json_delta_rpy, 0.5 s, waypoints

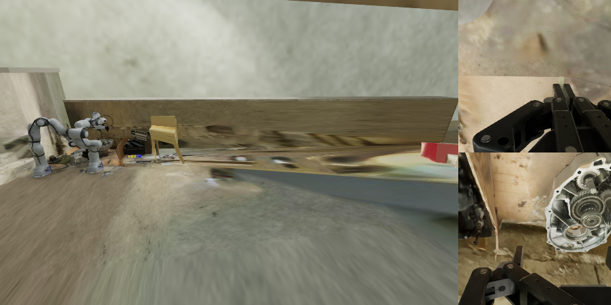R 352 -363 418, 51 -1 -86, 1 100 -1, 88. L 161 -167 87, -3 -19 -98, 13 97 -20, 6. Camera -2819 -1555 1229, 92 -17 -36, -19 -98 0

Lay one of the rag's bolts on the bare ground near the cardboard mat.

{"left": {"position": {"x": -67.3, "y": 9.8, "z": -51.8}, "rotation": {"roll": 0.2, "pitch": -0.2, "yaw": 7.6}, "grip": 0.00}}
